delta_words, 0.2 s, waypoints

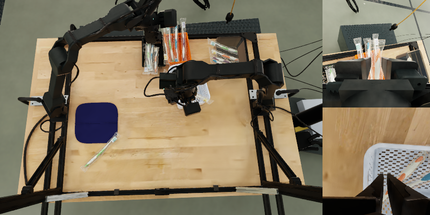R 96 892 288, 0 100 0, -27 0 96, 4. L 11 814 593, 53 72 45, 85 -48 -23, 17. Camera 1027, 0 96 26, 100 0 0

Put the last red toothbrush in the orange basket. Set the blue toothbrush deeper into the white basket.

R left 1 down 1 tipaway 0 open 1 L right 27 down 24 away 43 tipaway 4 tipright 5 close 17
